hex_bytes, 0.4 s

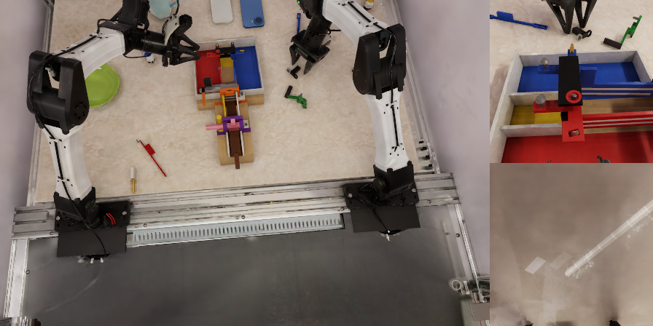R 172 898 576, -19 96 -20, 71 -1 -70, 46. L -145 814 568, 90 43 5, 12 -14 -98, 31. Camera 912, 0 96 28, 100 0 0

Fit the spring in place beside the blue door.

800800800800800800840800800800800800800A8B
